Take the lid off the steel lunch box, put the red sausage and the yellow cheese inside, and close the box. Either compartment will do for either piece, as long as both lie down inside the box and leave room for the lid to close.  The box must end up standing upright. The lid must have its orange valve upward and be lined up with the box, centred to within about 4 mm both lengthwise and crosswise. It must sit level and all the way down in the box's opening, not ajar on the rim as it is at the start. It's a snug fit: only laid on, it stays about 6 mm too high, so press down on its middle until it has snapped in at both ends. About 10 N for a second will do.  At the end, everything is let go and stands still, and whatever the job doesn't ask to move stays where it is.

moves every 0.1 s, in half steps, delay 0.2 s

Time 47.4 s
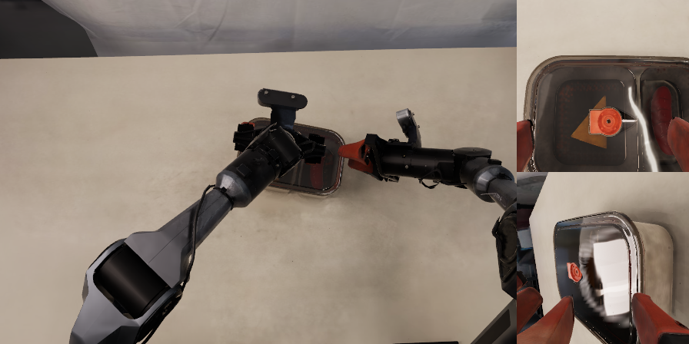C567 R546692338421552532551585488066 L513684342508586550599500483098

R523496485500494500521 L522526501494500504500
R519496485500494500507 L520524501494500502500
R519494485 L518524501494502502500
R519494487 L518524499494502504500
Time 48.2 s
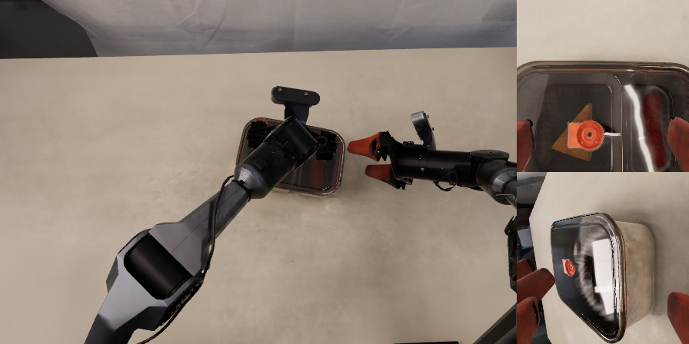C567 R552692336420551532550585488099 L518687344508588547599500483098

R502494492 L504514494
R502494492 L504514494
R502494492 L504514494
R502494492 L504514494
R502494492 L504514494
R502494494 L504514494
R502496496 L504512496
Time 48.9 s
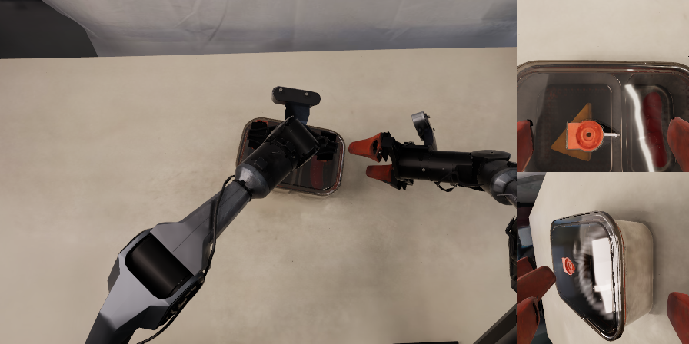C567 R552692336420551531550585488099 L518688344508588547599501483098

L502508498
hold
hold
hold
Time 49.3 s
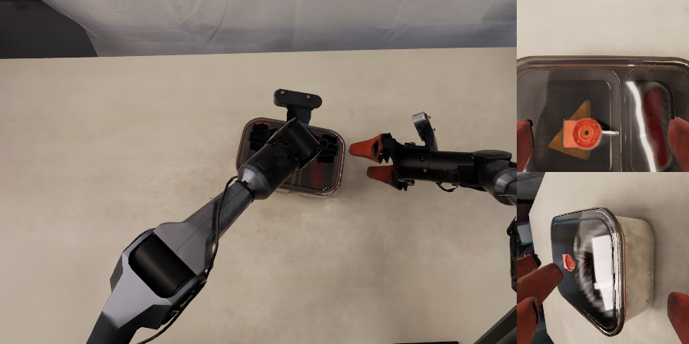C567 R552691335420551530551585489099 L518689343507589546598501483098

L488512495496500500500
L474526491492500500500
L476542493494500500500
L486546499
L486554499498498500500
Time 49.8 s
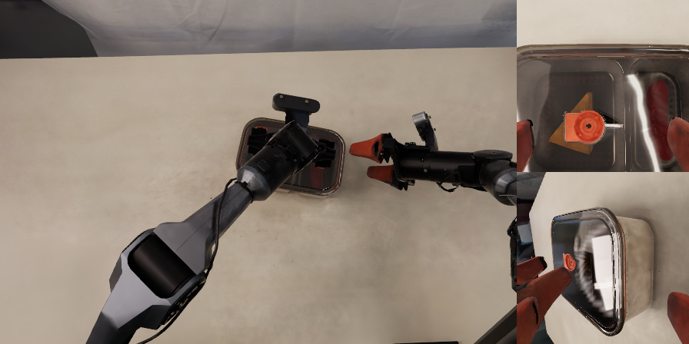C567 R552691335420551530551585489099 L516695341505591541598502482098

L482562491492494504500
L478556491492494506500
L471580483485492511500
L461604474479492515500
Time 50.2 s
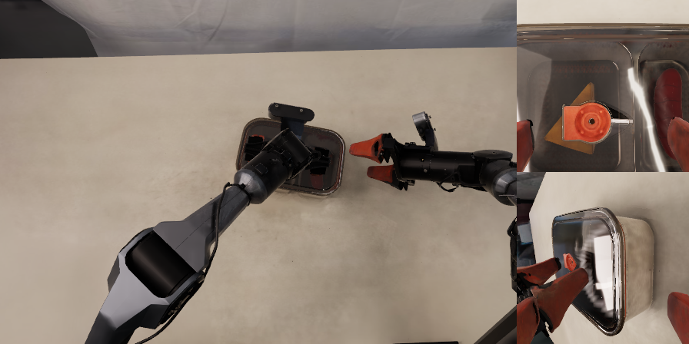C567 R552691335420551530551585489099 L516699340506591541598501482098

L459610472477492517500
L459606472477494517500
L459602474479496517500
L461600474479496519500
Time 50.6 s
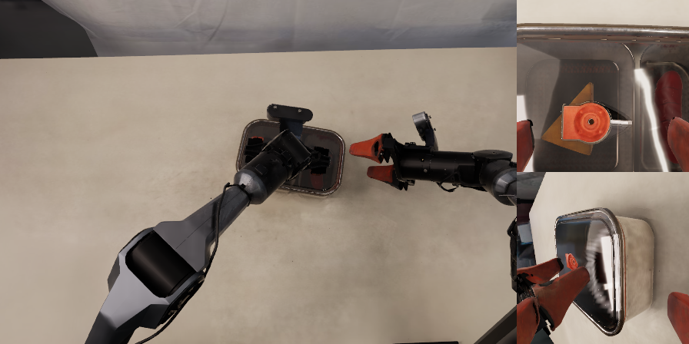C567 R552691335420551530551585489099 L516699341507591541599499485098

L461598474479496519500
L459598474479496519500
L459600472479496519500
L453598468477502525500
L448594464477506533500
L448594464477506531500
L448594464477504531500
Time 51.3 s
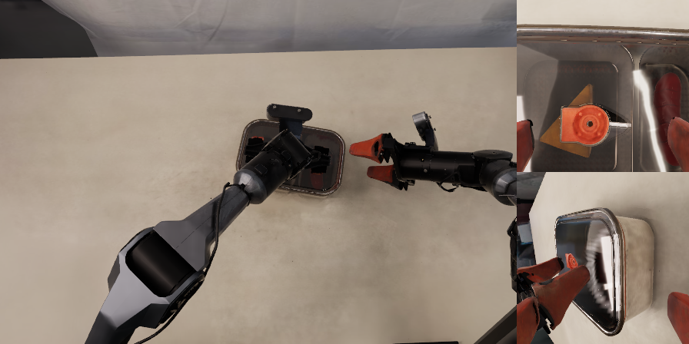C567 R552691335420551530551585489099 L516699341507591541599499485098

L446596464477502531500
L448596464477502529500
L446596464477502529500
L448594464477502529500
L461566476485502521500
L474538489491502514500
L486516501500504506500
L498494510506504500500
L496458504508502500500
L492422498510502500500
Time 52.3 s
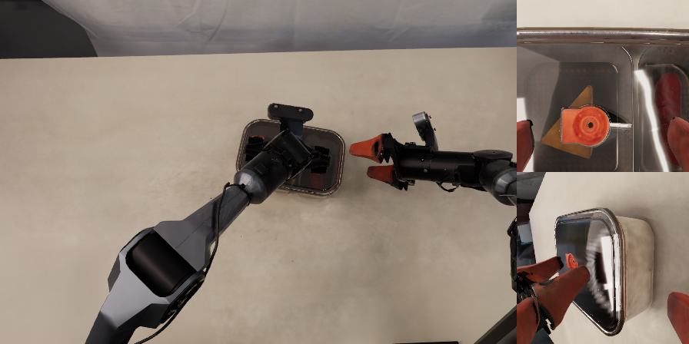C567 R552691335420551530551585489099 L516699341507591542599500483099

L489392481514502499500
L487374467516500499500
L486374453516500499500
L484386443514500499500
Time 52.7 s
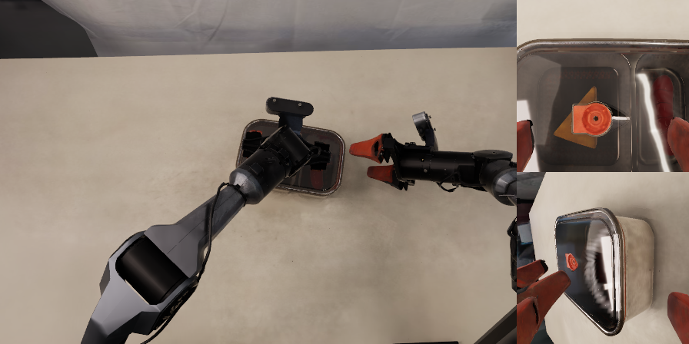C567 R552691335420551530551585489099 L515686339508588546598500482099

L484426459510498500500
L487462481506498500500
L488488495
L490498500
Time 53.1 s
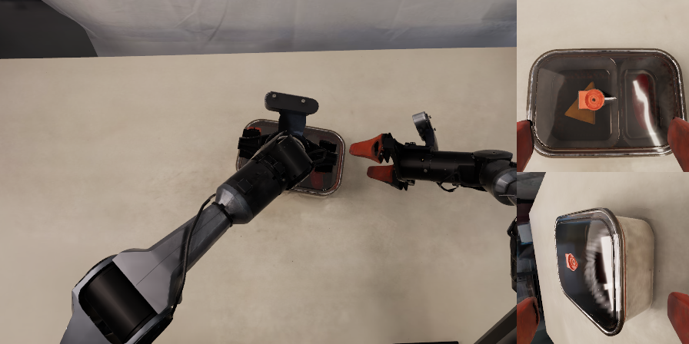C567 R552691335420551530551585489099 L515672333510585551598500481099

L490496500
L490496502
L490496502
L490496500
L490496502
L492494502
L492494502
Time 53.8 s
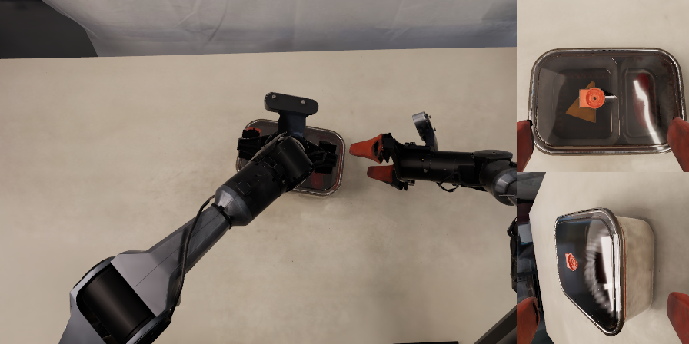C567 R552691335420551530551585489099 L515673332510586551598500481099

L492494502
L492494502
L492494502
L492494502
L492494502
L492494502
L492492502
L494494502
L498496500
hold
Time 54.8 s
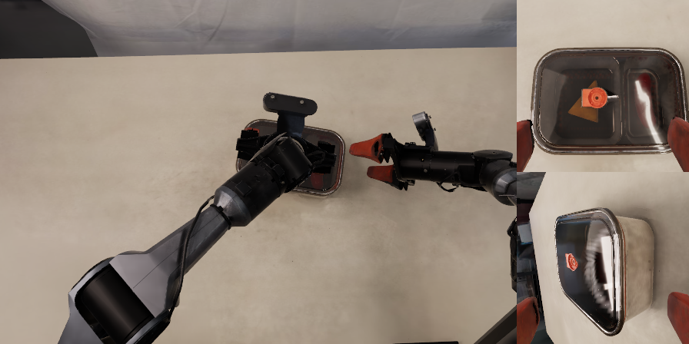C567 R552691335420551530551585489099 L514672332509585551598501482099

hold
hold
hold
hold
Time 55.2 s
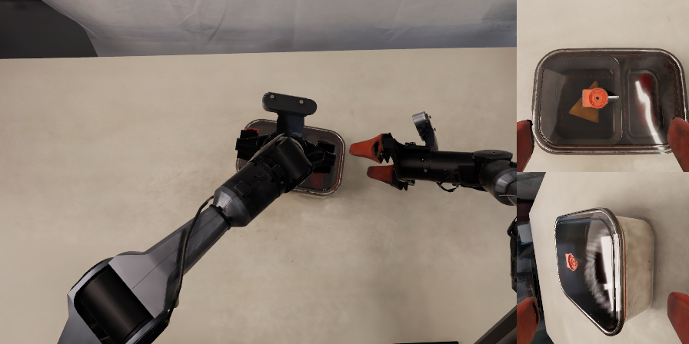C567 R552691335420551530551585489099 L514672332509585552598501482099

done
